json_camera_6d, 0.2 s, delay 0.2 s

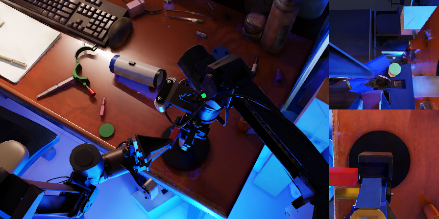R 67 35 809, -17 39 91, 44 -79 42, 24. L 5 77 806, 93 -32 16, 1 47 88, 17. Camera 879, -3 -48 -88
{"right": {"position": [0.067, 0.035, 0.809], "rotation": [-0.883, -0.468, 0.032, 0.436, -0.794, 0.423], "gripper": 0.024}, "left": {"position": [0.005, 0.077, 0.806], "rotation": [0.360, 0.821, -0.443, 0.015, 0.470, 0.882], "gripper": 0.017}}

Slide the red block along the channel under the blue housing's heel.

{"right": {"position": [0.067, 0.035, 0.809], "rotation": [-0.883, -0.468, 0.032, 0.436, -0.794, 0.424], "gripper": 0.000}, "left": {"position": [0.006, 0.076, 0.815], "rotation": [0.355, 0.825, -0.440, 0.006, 0.469, 0.883], "gripper": 0.000}}
